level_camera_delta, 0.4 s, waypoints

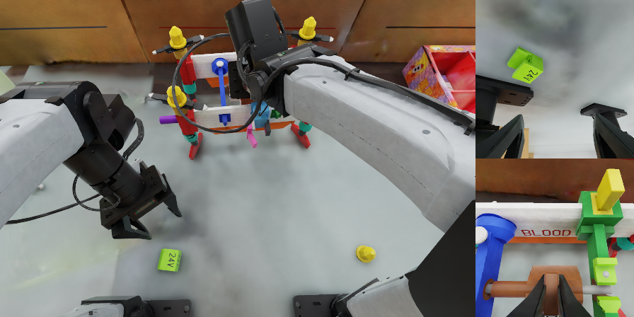R 28 386 380, -7 70 71, 100 0 10, 10. L -138 429 81, 34 88 -34, 80 -9 59, 61. Camera 553, 0 90 43, 100 0 0

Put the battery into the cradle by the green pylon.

R499499500501500500529 L500500500500500500501
